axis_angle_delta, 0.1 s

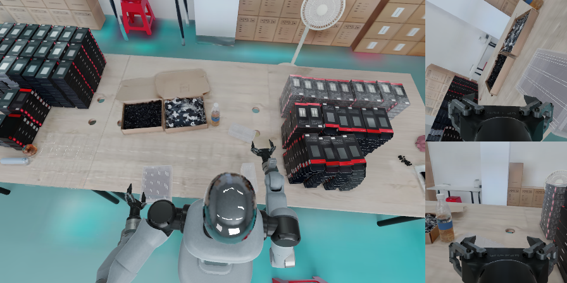R 545 -216 195, 96 16 -25, 16 -99 1, 102. L 187 456 208, 94 20 -27, -15 -44 -88, 102. Camera -124 40 1395, 47 3 -88, 8 -100 1

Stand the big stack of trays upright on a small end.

left position: -2.7 -0.1 -2.8; rotation: 0.83 -0.36 -0.42 8.2
